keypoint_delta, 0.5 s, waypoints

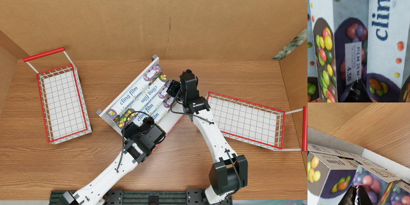R 87 805 354, -33 69 65, 81 56 -18, 0. L -107 803 157, -38 70 60, 53 70 -48, 0. Camera 988, 0 95 32, 100 0 0

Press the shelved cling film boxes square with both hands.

R564518547417475440411483446 L447517438553495526551496526
